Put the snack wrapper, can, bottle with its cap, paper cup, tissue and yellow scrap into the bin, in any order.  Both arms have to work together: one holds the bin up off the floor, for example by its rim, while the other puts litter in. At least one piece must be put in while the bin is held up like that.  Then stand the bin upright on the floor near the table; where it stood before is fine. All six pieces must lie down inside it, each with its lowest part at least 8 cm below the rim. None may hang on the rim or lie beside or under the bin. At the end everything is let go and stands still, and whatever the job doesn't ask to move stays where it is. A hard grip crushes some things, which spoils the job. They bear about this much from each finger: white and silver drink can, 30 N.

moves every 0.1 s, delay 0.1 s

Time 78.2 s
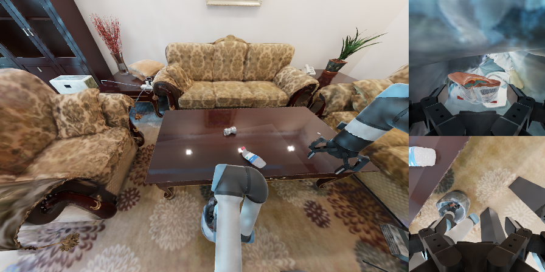C546 R620608314486598487568500427084 L527781296500600500598500480085

L501458500
L501446501
L500437501
L500437501
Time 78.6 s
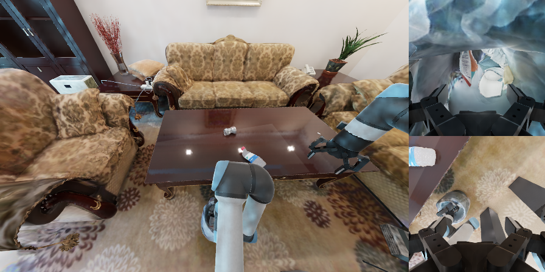C546 R620608314486598487568500427084 L527764296500600500598500480085

L500436501500497499500
L501436501501494499500
L501435502501488497500
L501436501502484496500
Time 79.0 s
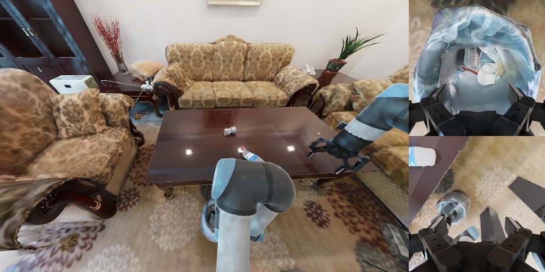C546 R620608314486598487568500427084 L527742296502600500599498486085

L501436501502480495500
L501437500502479495500
L502439505501479494500
L502441509501479494500
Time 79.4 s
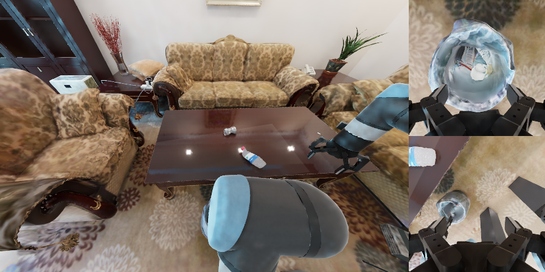C546 R620608314486598487568500427084 L527719297508600503599492511085

L505446519502479495500
L507449526502479495500
L510455538502479495500
L512458544502480494500
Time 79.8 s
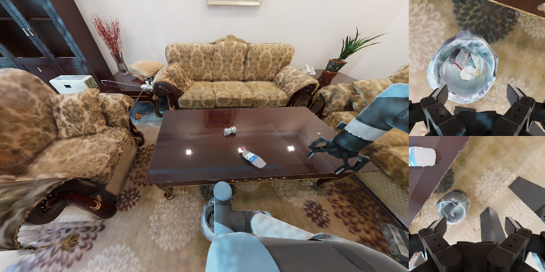C546 R620608314486598487568500427084 L530701305513599507592485537085

L513463549502480495500
L513463549502480495500
L511470541502484496500
L509475532502487496500
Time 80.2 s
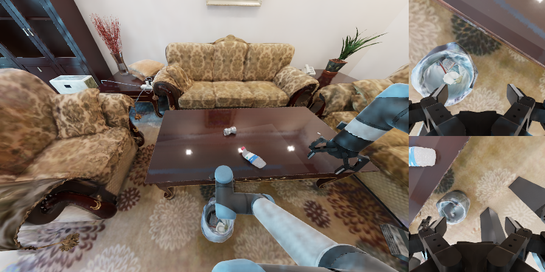C546 R620608314486598487568500427084 L534689322516598513579479557085

L505487517501494498500
L503493508500497499500
L502497501
L502497501
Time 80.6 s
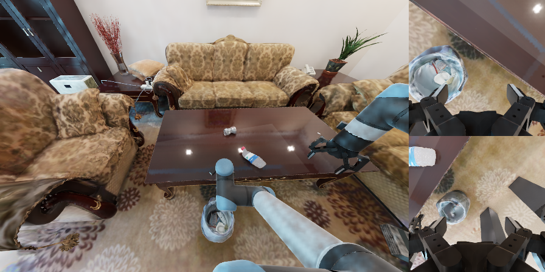C546 R620608314486598487568500427084 L535686325517598514576478562085

L501497502
L501498502
L501498501
hold
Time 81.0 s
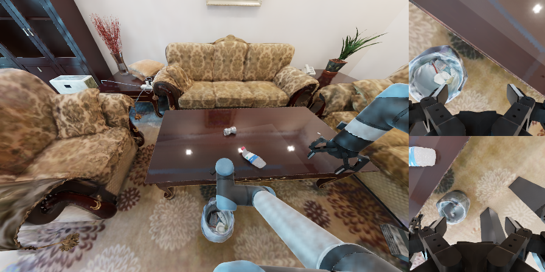C546 R620608314486598487568500427084 L535686326517597514576478562085

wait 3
L500500503
L501498512501498500500
L503496526501495500500
L505494541501491499500
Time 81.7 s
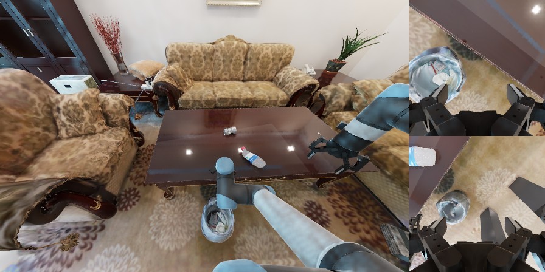C546 R620608314486598487568500427084 L535684330517597516574477563085

L507493554500489499500
L508492564500487499500
L511491572500485498500
L513491579501483498500
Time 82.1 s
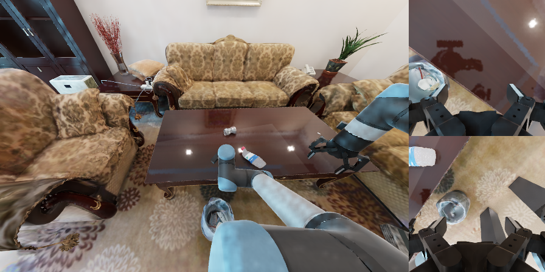C546 R620608314486598487568500427084 L538680352516597519563475574085

L515491584501482497500
L516491587501481497500
L518492587501481496500
L520492586501480496500
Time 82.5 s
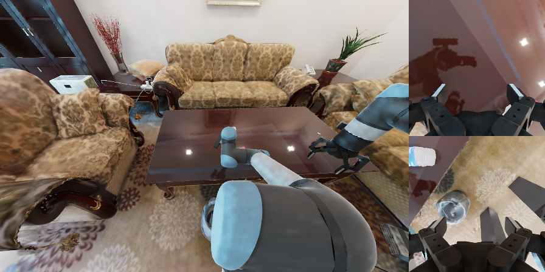C546 R620608314486598487568500427084 L544676383515596525543471586085

L521494582502480495500
L521495578502479495500
L522497573502480495500
L522497568501480495500
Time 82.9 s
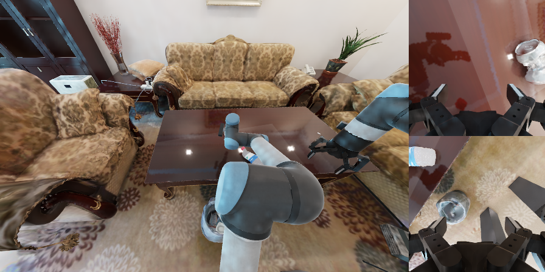C546 R620608314486598487568500427084 L552672412514594532517466592085

L521499561501482494500
L520500554501482494500
L519502546501484494500
L517502538501486495500
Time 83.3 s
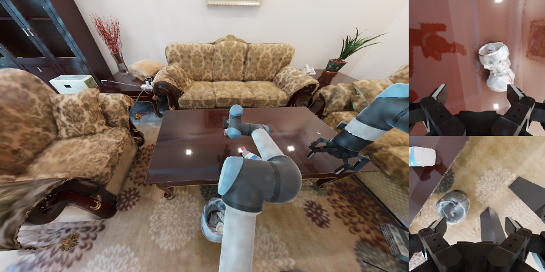C546 R620608314486598487568500427084 L560669433514592537494464593085

L514504531501488496500
L511504524500490497500
L508505517500493497500
L505505510500496498500
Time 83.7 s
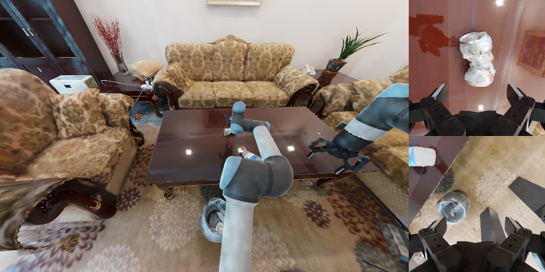C546 R620608314486598487568500427084 L564668442513591540480463591085

L502507503
L500507501
L500507500
L500505500
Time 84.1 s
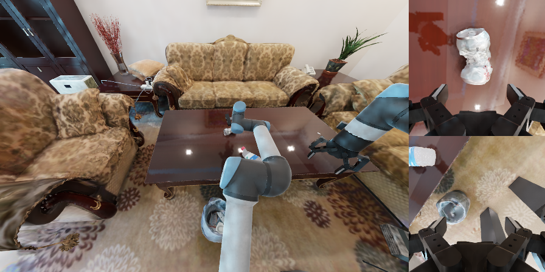C546 R620608314486598487568500427084 L565669443514590540478463590085

L499506499
L499505500
L499504500
L499502500
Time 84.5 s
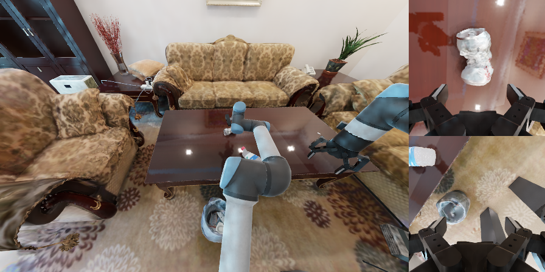C546 R620608314486598487568500427084 L565670443514591540478463590085

hold
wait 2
L501503501500497500500
L501507503500494500500
L502510504500492500500
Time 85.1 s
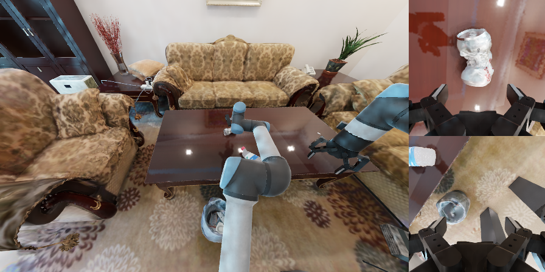C546 R620608314486598487568500427084 L565671444512591541475463590085

L503511504499492500500
L504512505499492500500
L504513506500492500500
L503511505500495500500
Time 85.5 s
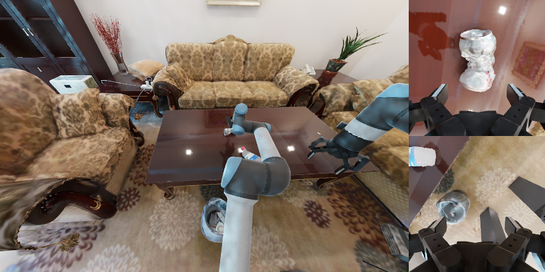C546 R620608314486598487568500427084 L565675445508591541467464587085

L502510505
L501511505
L501512506
L501511505500499500500
